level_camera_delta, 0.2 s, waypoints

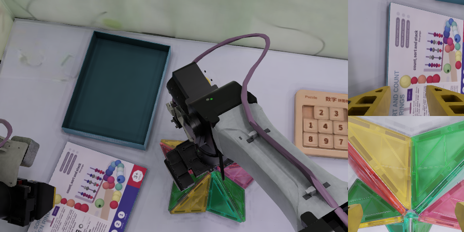R 62 761 199, 0 100 -2, 87 0 49, 92. L -232 753 146, 42 85 31, 90 -35 -24, 35. Camera 817, 0 94 35, 100 0 0

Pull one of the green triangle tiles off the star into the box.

R502512504502500501501 L500500500500500500499
